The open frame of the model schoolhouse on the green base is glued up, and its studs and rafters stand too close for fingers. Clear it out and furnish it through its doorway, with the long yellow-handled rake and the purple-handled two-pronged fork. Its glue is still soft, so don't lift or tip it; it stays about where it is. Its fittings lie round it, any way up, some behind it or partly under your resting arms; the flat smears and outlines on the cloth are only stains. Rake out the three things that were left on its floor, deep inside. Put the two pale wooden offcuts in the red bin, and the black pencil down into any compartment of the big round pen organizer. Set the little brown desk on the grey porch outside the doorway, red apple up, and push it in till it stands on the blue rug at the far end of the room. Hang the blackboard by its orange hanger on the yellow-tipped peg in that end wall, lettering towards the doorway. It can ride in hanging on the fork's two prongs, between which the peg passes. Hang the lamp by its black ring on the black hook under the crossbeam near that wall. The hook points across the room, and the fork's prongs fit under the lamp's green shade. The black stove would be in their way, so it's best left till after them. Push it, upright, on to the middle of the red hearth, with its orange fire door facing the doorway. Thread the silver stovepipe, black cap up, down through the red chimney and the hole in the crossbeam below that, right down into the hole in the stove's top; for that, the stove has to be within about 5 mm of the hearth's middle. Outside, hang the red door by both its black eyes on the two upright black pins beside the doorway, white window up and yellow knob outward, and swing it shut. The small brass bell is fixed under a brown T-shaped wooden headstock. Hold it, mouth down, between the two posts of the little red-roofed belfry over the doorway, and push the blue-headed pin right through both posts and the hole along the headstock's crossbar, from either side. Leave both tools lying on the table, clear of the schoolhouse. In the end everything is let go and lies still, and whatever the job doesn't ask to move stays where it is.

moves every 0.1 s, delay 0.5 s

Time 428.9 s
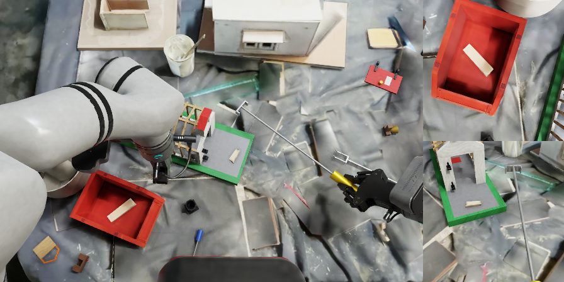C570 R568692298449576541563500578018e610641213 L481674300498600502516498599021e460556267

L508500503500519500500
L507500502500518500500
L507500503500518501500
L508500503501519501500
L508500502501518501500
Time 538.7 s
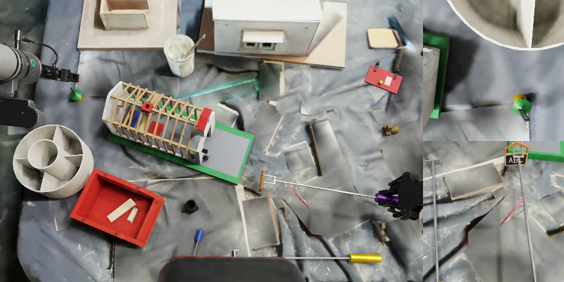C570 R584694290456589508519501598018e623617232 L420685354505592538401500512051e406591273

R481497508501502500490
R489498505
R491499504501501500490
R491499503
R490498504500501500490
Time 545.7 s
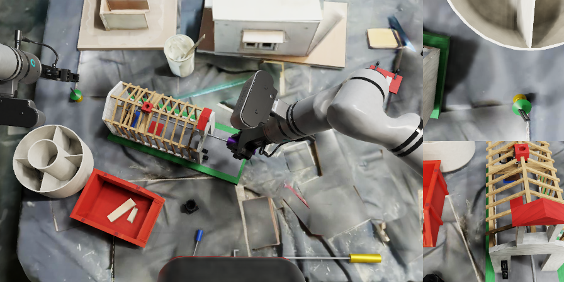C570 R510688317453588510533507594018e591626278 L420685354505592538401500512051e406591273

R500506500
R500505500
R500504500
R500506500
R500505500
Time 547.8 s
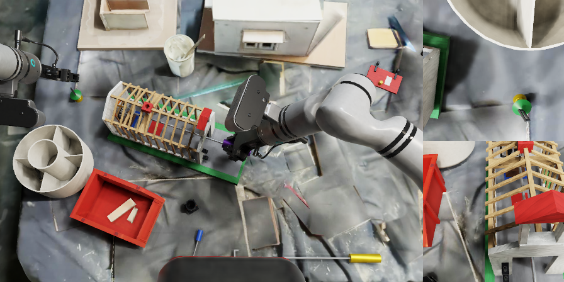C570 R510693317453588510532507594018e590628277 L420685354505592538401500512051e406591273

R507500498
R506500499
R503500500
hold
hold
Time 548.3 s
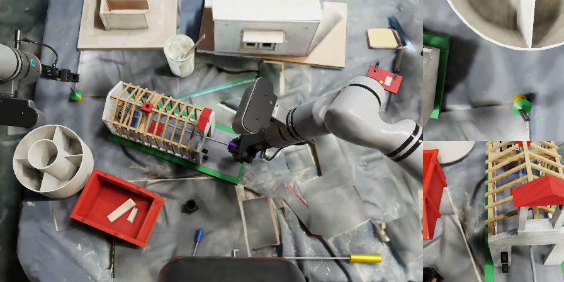C570 R513693316453588510532507594018e592628276 L420685354505592538401500512051e406591273

R509498498502500499490 L500511498500501500487
R518497496504500497490 L499521497500501500487
R527499495504501497490 L499532493499502500491
R532501492503501497490 L499536493
R522502495 L499524495
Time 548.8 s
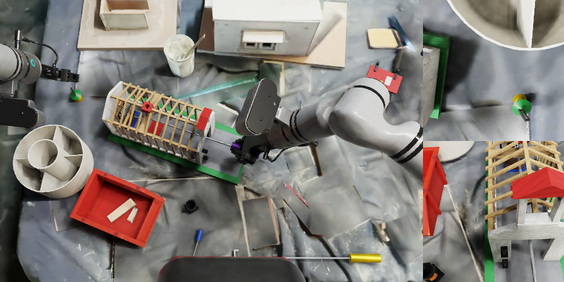C570 R514693316453588510532507594018e594628274 L420685354505592538401500512051e406592273

R523502494 L500518498
R529502490 L499519502500501500500
R528503491 L500519499
R527502491 L502515502
R531502489 L502514506
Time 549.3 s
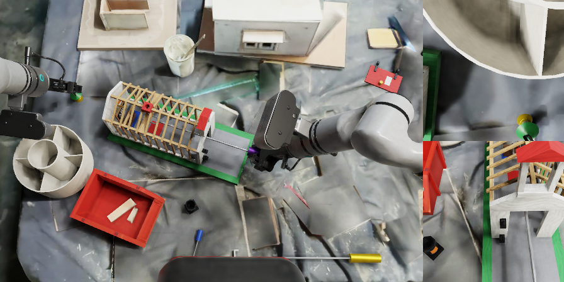C570 R525693312456589515533501595018e603627267 L420698352506592538401500514038e405599274

R528503491 L502513503
R527502491 L503507500
R531501489 L502502500
R528503490
R525501491
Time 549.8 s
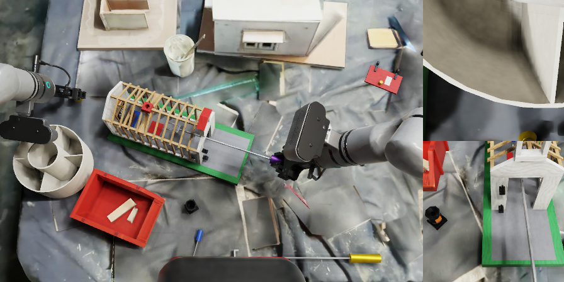C570 R538693307456589515532500595018e610626259 L419705354506592538401500515038e407604276

R524500492
R525501492e507500480
R517501494e504501485
R513501496500505500490
R513501499500508500490
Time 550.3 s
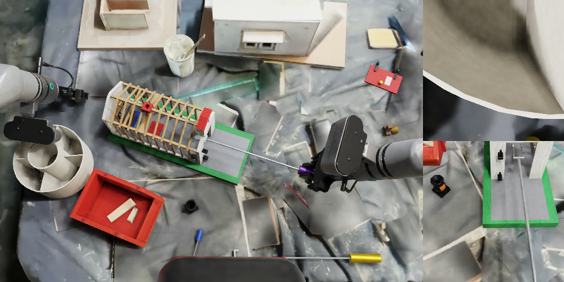C570 R552694302456589515532500595018e617624247 L420706354506592538401500515038e408606276

R513501500500508500490
R508501500500504500490
R506501503500507500490
R505501506500513500490
R504501504500510499490
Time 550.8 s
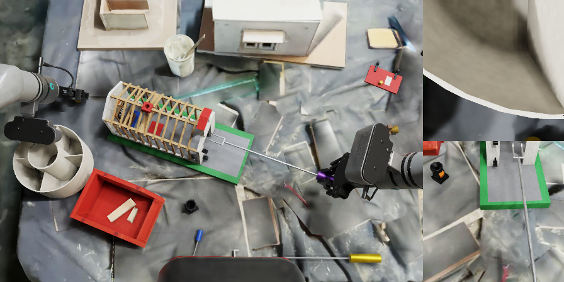C570 R559694301457589517538500592018e620624241 L420707354506592538401500515038e408606276

R504501504500510499490
R504501506500513500490
R503502505501509500490
R501501502501503500490
hold
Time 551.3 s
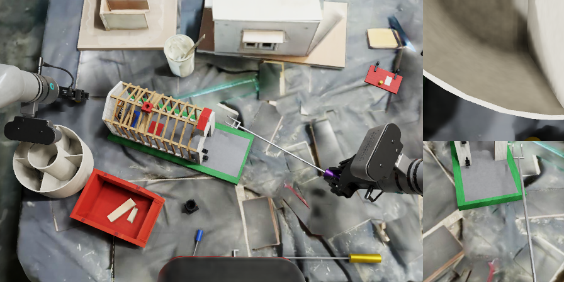C570 R562695302460589524552501585018e620624237 L420707354506592538401500515038e408606276

hold
hold
L500500500500500500462
L500500500500500500462
L500500500500500500474
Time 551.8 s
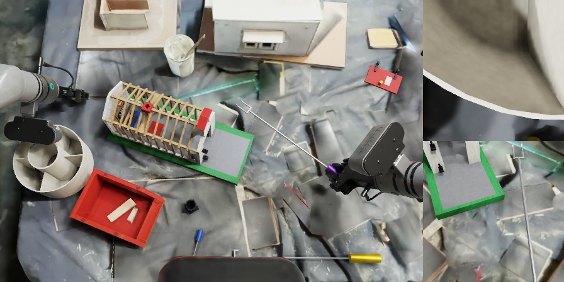C570 R563695304464589529563500578018e620624235 L420707354506592538401500515038e408606276

L500500500500500500474
L500500500500500500474
hold
hold
hold
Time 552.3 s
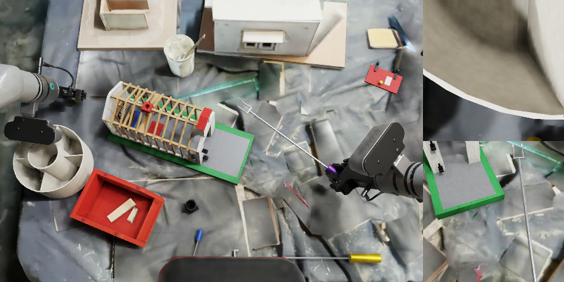C570 R563695304464589529563500578018e620624235 L420707354506592538401500515026e408604276

hold
L500488500
L501477500
L507462503501499502490
L514455503501498502490
L520449504502499503490
L520448503502498503490
L529450501502497503490
L532454497502495503490
L534465495502497502490
L529475495501497502490
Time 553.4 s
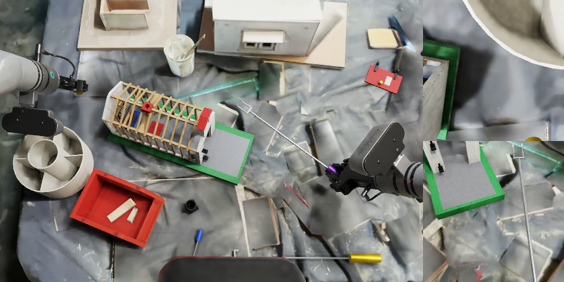C570 R563695304464589529563500578018e620624235 L428687353504593538401500511026e410591276

L527480493500497501490
L519487496
L520490494501498501490
L526490490501495501490
L534488490501497501490
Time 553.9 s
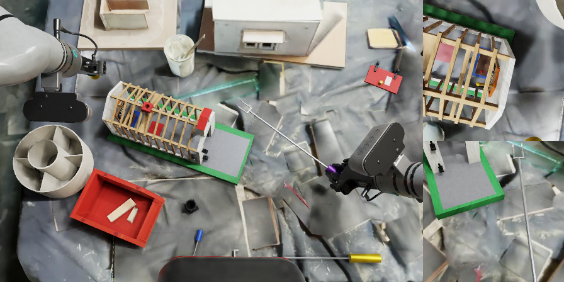C570 R563695304464589529563500578018e620624235 L443671350499592539400498502026e416579276

L520492495
L521493494500498501490
L526492490500495500490
L535490489501496499490
L521494493
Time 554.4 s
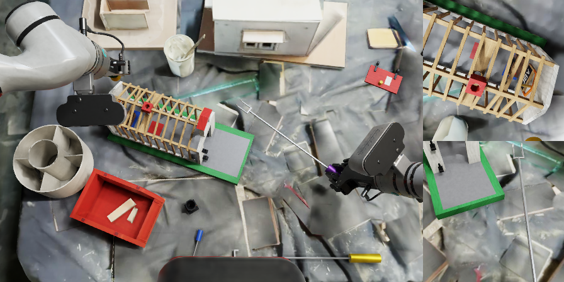C570 R563695304464589529563500578018e620624235 L457665345496592539400498495026e425573278

L522494493500498501490
L527492490500495501490
L536491488500496500490
L522493492
L522493492500498500490e521493497
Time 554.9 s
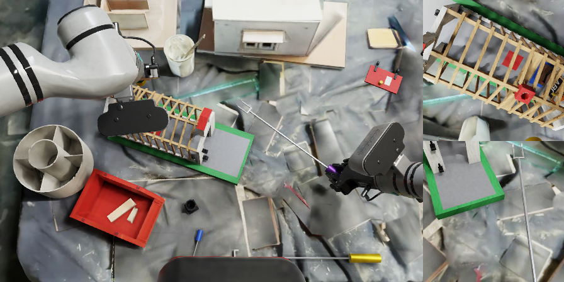C570 R563695304464589529563500578018e620624235 L469662341494592539401499487026e435570279

L527492491501495500490
L536490488501496499490
L521494492
L522495492500498500490
L527494490500495500490
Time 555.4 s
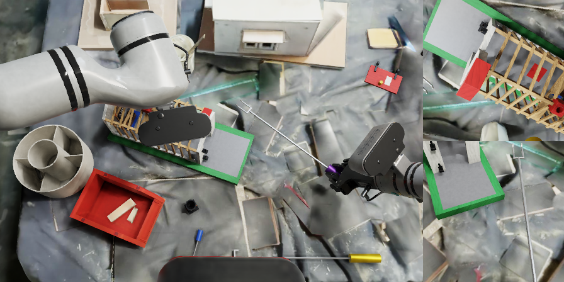C570 R563695304464589529563500578018e620624235 L480659336491592538402499480026e444569279

L536494486500495500490
L522496491
L521505490500498500490
L524511489501495500490
L530515484500495500490
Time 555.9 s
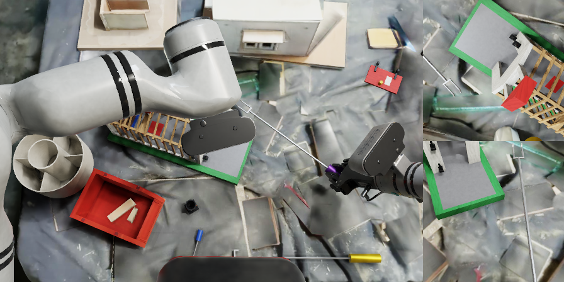C570 R563695304464589529563500578018e620624235 L495656331490592538404501472026e457568278

L517509490
L508517493500499501490
L506526494501497501490
L507534491500498501490
L504521495
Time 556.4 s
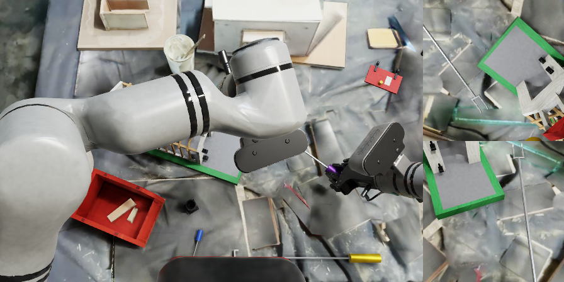C570 R563695304464589529563500578018e620624235 L509659325488592537407502464026e470572276

L499522497500499501490
L498529498
L496537495499499502490
L498523498
L498523498
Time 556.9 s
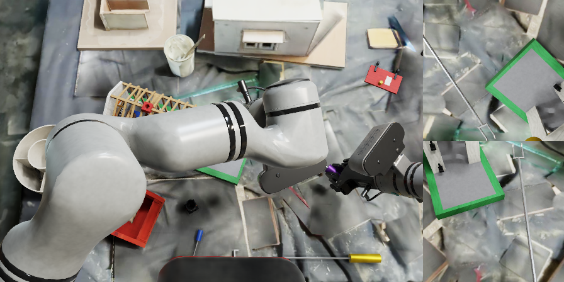C570 R563695304464589529563500578018e620624235 L513670321486593535408501461026e477578275

L498528498
L496531496500499501490
L497519498
L498514500
L499514501
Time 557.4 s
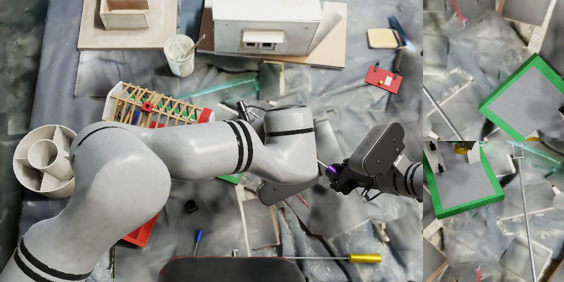C570 R563695304464589529563500578018e620624235 L512684319485592535409501458026e480585277

L499515500
L499512501
L498506502
L499505502
L499506503
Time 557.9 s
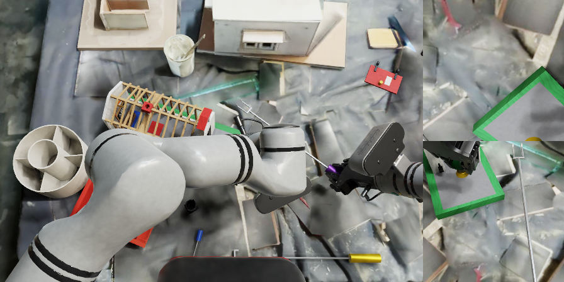C570 R563695304464589529563500578018e620624235 L511696317484593534410500457026e482591277

L499507502
L499506502
L499507502
L499504503
L499501503
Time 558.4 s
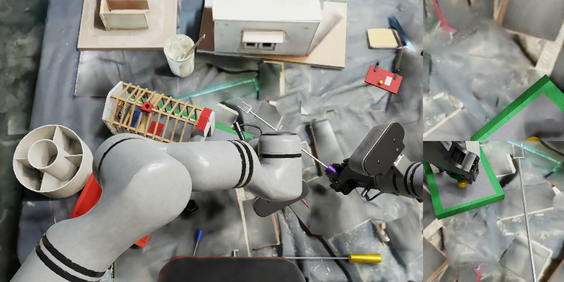C570 R563695304464589529563500578018e620624235 L511700317484593534410500457026e482594277

L499499503
L499499502
L499499502
hold
L500500501500500500514
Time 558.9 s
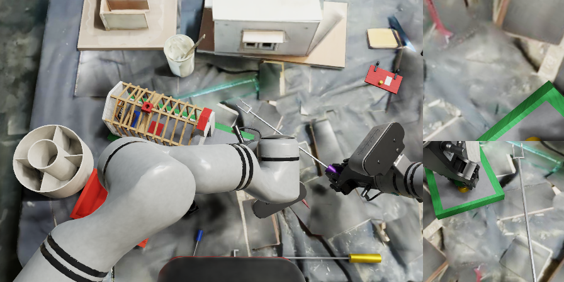C570 R563695304464589529563500578018e620624235 L511702317484593534410500457026e483596277

L500500501500500500513
L500500501500499500510
hold
hold
hold
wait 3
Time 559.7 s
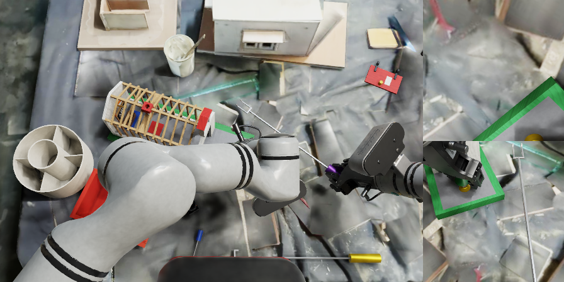C570 R563695304464589529563500578018e621623234 L511702318483592535410500457038e483594277

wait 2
R510498498500498500490 L502489496
R520496495500495499490 L503478493
R530495493499494499490 L503467496
R532494492499493499490 L501463498
R528495493499495499490 L501467499
R515500492499493500490 L499467499
R506503492500491500490 L496465498
R502504492500490500490 L496462500
R501503494500494500490 L498475501
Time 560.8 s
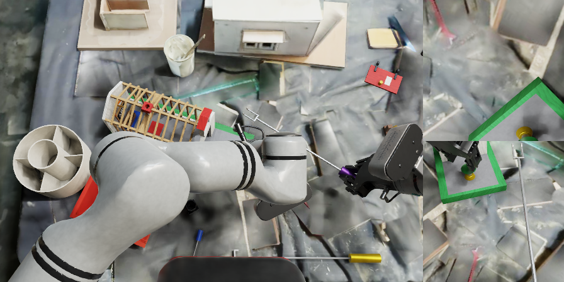C570 R573693302462589526554499584018e622621232 L511692314483593534410499457038e481588276

R497508493499496501490 L494475500
R493514490499494501490 L489470497500499500500
R492516488498493501490 L488463500
R496510492498496501490 L493477500
R498509497 L486483499501497500500
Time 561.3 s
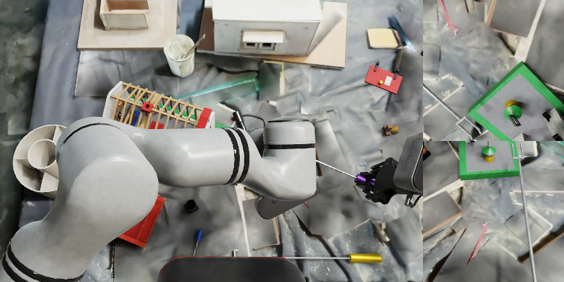C570 R578693298459589520541498591018e622620230 L510677314483592534410500456038e477577275

R499512499 L475482496501495500500
R499515499 L470478497501494500500
R500509500 L482486500501496500500
R500503499 L479492499501495500500
L469495496500493500500
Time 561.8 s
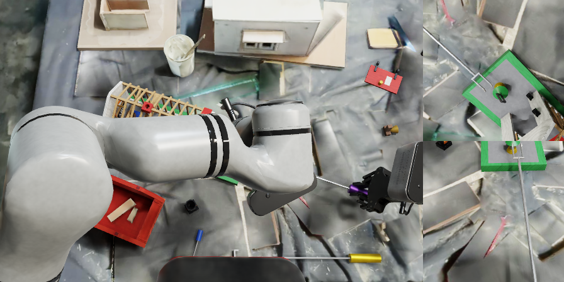C570 R575699295456589515534500594018e621623231 L504665312482593533411499454038e470569274

L463494498500492500500
L477495500501495499500
L478497499501495499500
L470499497500493500500
L463499498500492500500
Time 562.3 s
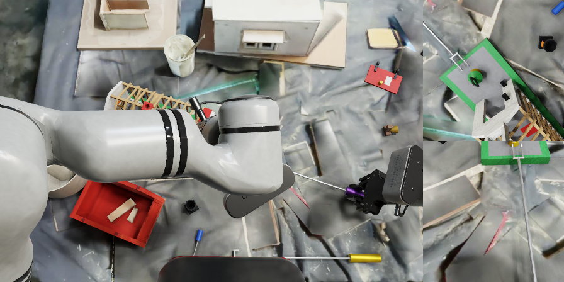C570 R575703294456589515534501594018e621625230 L488659309478592532417499445038e460562273

L477498499501495500500
L477498500501495500500
L469499498501493500500
L462499497501492500500
L478498499501495499500
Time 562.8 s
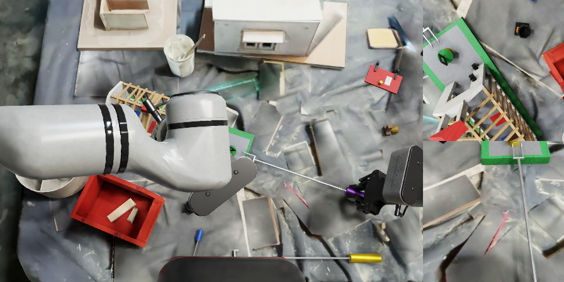C570 R575703294456589515534501594018e621625230 L475658308475592529423499437038e451559272

L477499499501495499500
L469500497500494500500
L465500497500493500500
L477499499501496500500
L481501499
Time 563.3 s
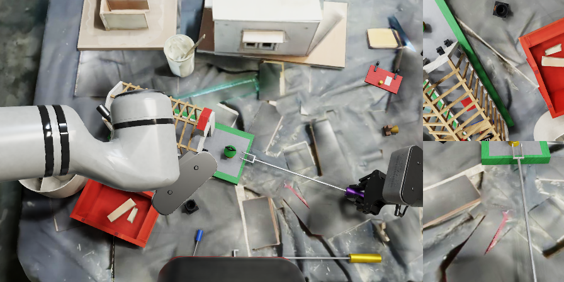C570 R575703294456589515534501594018e621625230 L461658306472592527430500429038e439557269

L482503498501499499500
L482503497
L486502499e492497493
L489502499500499500500e495497494
L493500500
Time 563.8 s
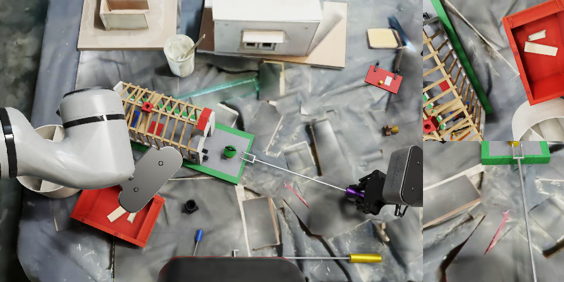C570 R575703294456589515534501594018e621625230 L448659304470592525435499424038e431556266

L493501499
L492501499
L492501499
L492501500
L495501500
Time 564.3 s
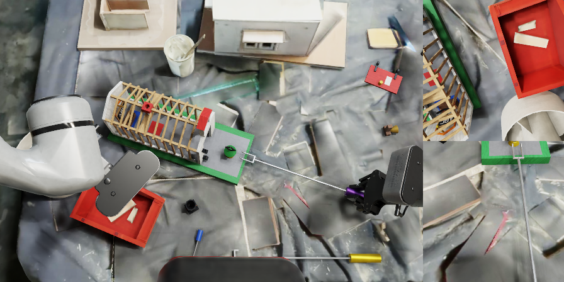C570 R575703294456589515534501594018e621625230 L442660303470592524436500424038e427555264

L498500501
hold
hold
hold
R496500501500499500490
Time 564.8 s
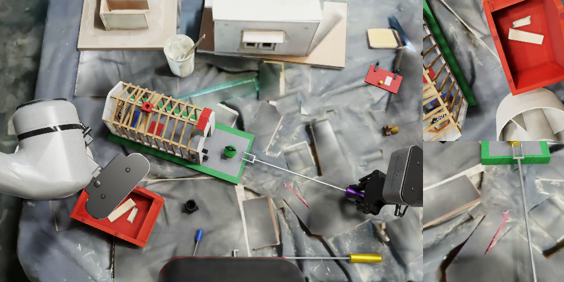C570 R575703294456589515534501594018e621625231 L439660302470592524436500423038e425555263

R492500502
R490499503
R490500504
R490500504
R489499504
R490499504
R490500504
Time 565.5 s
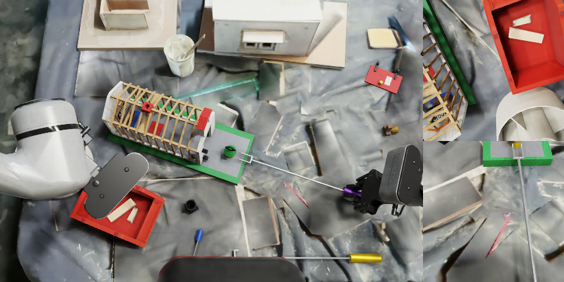C570 R572703295456589515533501594018e620626232 L439660303470592525436500423038e424555262

R490500504
R489499504
R493499503
R498500502
R500497501
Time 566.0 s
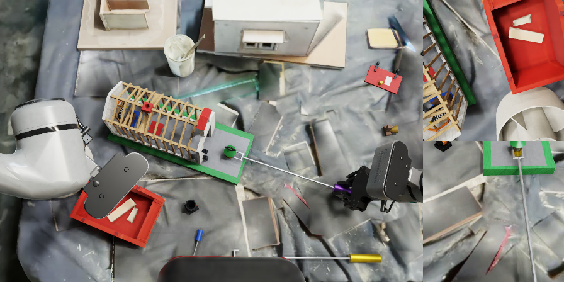C570 R568703296456589515533501594018e620626234 L439660303470592525436500423038e424555262

R500494500
R499491501
R499491501
R494491503
R491491504
